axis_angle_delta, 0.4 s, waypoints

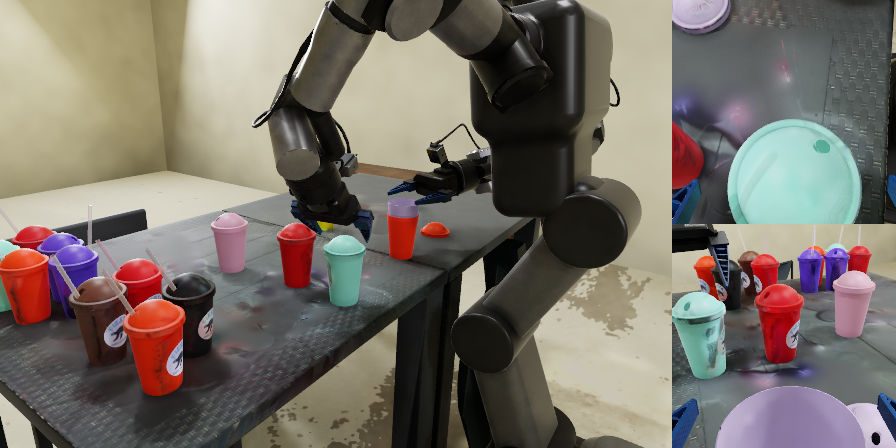R 279 0 157, 33 93 -14, 94 -33 0, 100. L 238 315 151, 14 -66 -74, -98 -21 0, 100. Camera -309 1040 459, 58 -75 -30, -79 -62 1

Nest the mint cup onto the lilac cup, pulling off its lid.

right position: 0.0 0.0 0.0; rotation: 0.45 -0.69 0.57 0.1; gripper: 10.1
left position: 0.1 -1.1 -3.1; rotation: 0.72 0.61 0.34 0.2; gripper: 10.1
